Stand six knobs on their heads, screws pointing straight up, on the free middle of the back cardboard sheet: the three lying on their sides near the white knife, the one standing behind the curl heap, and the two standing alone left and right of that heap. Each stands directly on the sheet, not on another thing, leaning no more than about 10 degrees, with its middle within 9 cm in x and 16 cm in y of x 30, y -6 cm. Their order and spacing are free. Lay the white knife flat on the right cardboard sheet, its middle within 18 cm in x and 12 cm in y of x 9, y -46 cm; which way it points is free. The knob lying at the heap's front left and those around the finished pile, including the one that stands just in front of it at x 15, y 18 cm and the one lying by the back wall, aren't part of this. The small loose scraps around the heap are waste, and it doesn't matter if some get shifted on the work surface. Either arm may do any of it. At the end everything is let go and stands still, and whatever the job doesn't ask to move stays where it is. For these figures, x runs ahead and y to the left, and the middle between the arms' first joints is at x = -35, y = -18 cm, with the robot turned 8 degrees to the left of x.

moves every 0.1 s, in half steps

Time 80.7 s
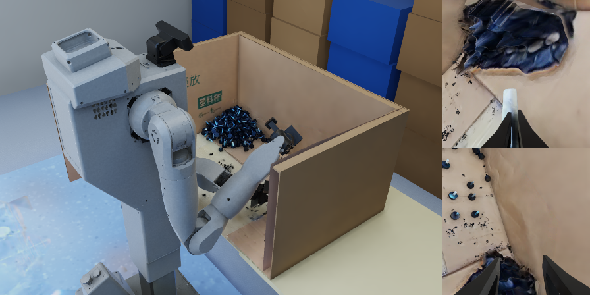C534 R564755633531550581571431515040e473793544 L553814612590542508487546412006e413786667

R496500502 L528498441498516516500
R496500502 L533500435498520516500
R496500502 L535494424493522517500
L534498426489522522500
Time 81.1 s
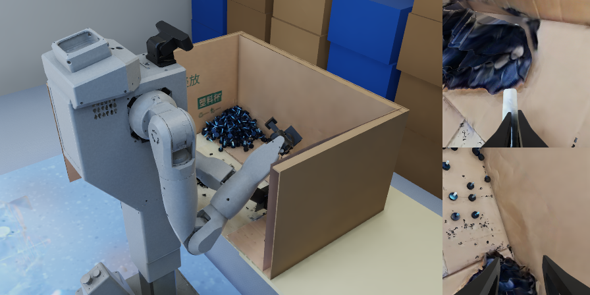C534 R564755633531550581571431515040e473793544 L558816600584554495469540414006e423784665

L525498449493514517500
L526506454492514519500
L523522445486518527500
L515544459486518527500e556476504
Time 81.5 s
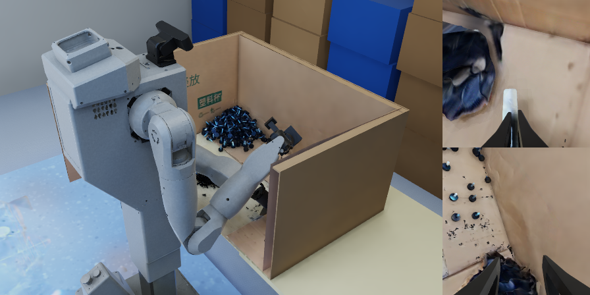C534 R564755633531550581571431515040e472793544 L562820590572566480453526416006e433781663

L516540477487514518500e545478510
L511534495493506510500
L506530509
L497520498
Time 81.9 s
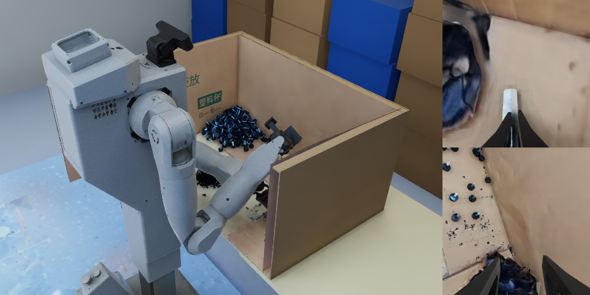C534 R564755633531550581571431515040e472793544 L564825589567570475449520417006e438779664

L495518494e505496506
L496514495e507494507
L500512497
L500510500499502502518
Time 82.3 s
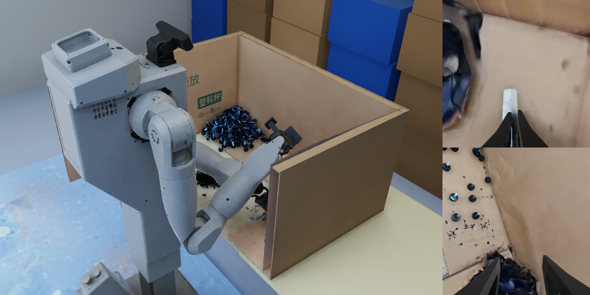C534 R564755633531550581571431515040e472793544 L564827588568569474448520417009e439778665

L499508502500500500518
L498506503502500501512
L495506496
L495506496
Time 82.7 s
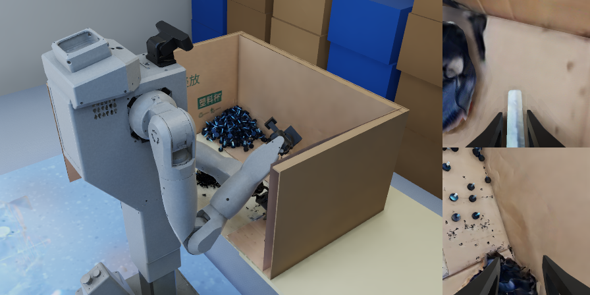C534 R564755633531550581571431515040e472793544 L564827588568569475448521417023e439778665

L495508496
L495506496
L490476500
L485446504
L490452503
L497444508
